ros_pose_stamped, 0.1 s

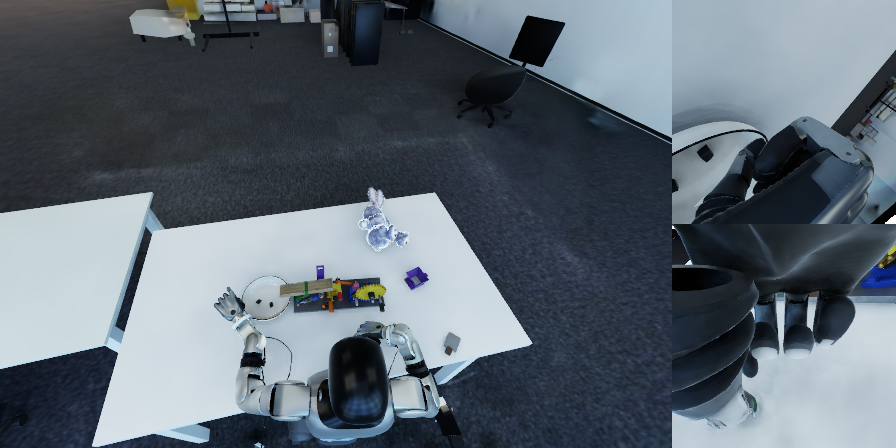R 177 -60 30, -47 33 -82, -59 -80 1, 17, tips 7 -81 133, 6 -111 132, 13 -77 86, 27 -80 86, 39 -82 70. L 358 383 79, 77 13 -63, 43 63 65, 32, tips 7 70 135, 3 116 134, 10 78 86, 25 81 82, 38 84 71. Camera -129 50 1011, 66 -4 -75, -4 -100 2
right_pose: {position: {x: 0.1774, y: -0.0601, z: 0.0300}, orientation: {x: -0.905, y: 0.300, z: 0.287, w: 0.089}}
right_gripper: {position: 0.0174}
right_thumb: {thumb_x: 0.0071, thumb_y: -0.0811, thumb_z: 0.1332}
right_index: {index_x: 0.0065, index_y: -0.1111, index_z: 0.1315}
right_middle: {middle_x: 0.0130, middle_y: -0.0766, middle_z: 0.0864}
right_ring: {ring_x: 0.0275, ring_y: -0.0795, ring_z: 0.0861}
right_little: {little_x: 0.0394, little_y: -0.0823, little_z: 0.0701}
left_pose: {position: {x: 0.3579, y: 0.3829, z: 0.0789}, orientation: {x: 0.358, y: 0.829, z: 0.234, w: 0.361}}
left_gripper: {position: 0.0319}
left_thumb: {thumb_x: 0.0073, thumb_y: 0.0705, thumb_z: 0.1350}
left_index: {index_x: 0.0034, index_y: 0.1157, index_z: 0.1337}
left_middle: {middle_x: 0.0103, middle_y: 0.0780, middle_z: 0.0855}
left_ring: {ring_x: 0.0246, ring_y: 0.0807, ring_z: 0.0816}
left_little: {little_x: 0.0382, little_y: 0.0840, little_z: 0.0709}

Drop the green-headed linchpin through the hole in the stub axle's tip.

right_pose: {position: {x: 0.1758, y: -0.0589, z: 0.0283}, orientation: {x: -0.905, y: 0.298, z: 0.288, w: 0.091}}
right_gripper: {position: 0.0197}
right_thumb: {thumb_x: 0.0073, thumb_y: -0.0817, thumb_z: 0.1329}
right_index: {index_x: 0.0065, index_y: -0.1105, index_z: 0.1313}
right_middle: {middle_x: 0.0129, middle_y: -0.0766, middle_z: 0.0863}
right_ring: {ring_x: 0.0275, ring_y: -0.0795, ring_z: 0.0863}
left_pose: {position: {x: 0.3574, y: 0.3839, z: 0.0790}, orientation: {x: 0.358, y: 0.829, z: 0.236, w: 0.359}}
left_gripper: {position: 0.0363}
left_thumb: {thumb_x: 0.0075, thumb_y: 0.0713, thumb_z: 0.1348}
left_middle: {middle_x: 0.0102, middle_y: 0.0780, middle_z: 0.0854}
left_little: {little_x: 0.0382, little_y: 0.0840, little_z: 0.0708}
